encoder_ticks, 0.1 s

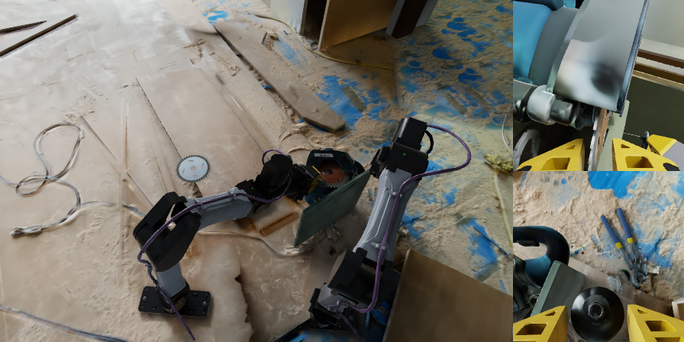R joints -22 86 98 -69 5 6, 325 -355 270, 47 -28 -84, -49 -87 2, 35. L joints -44 98 61 16 13 -97, 337 -172 202, 50 -80 -33, 34 -17 93, 14. Camera -166 -29 956, 56 4 -83, 8 -100 1
1801,3024,3162,1258,2103,2118,35,1543,3158,2745,2236,2198,946,14

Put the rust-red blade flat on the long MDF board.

1801,3024,3162,1258,2103,2118,30,1551,3162,2686,2383,2217,864,6
